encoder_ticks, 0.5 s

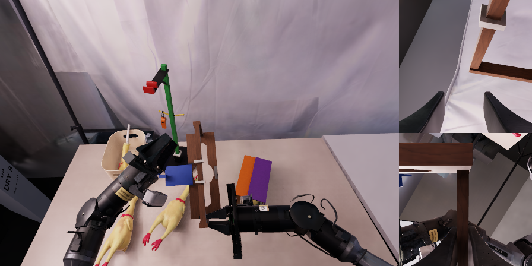R joints 43 66 -55 78 42 64, 143 38 379, 10 97 -22, -86 -3 -52, 9. L joints -8 63 -54 58 -51 32, 264 121 529, 56 -72 41, 41 -19 -89, 39. Camera -63 51 894, 70 -1 -71, -3 -100 -2
2532,2797,1420,2935,2522,2774,9,1954,2768,1431,2713,1467,2417,39

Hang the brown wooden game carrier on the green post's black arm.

2532,2797,1420,2935,2522,2774,0,1934,2739,1470,2771,1431,2483,40
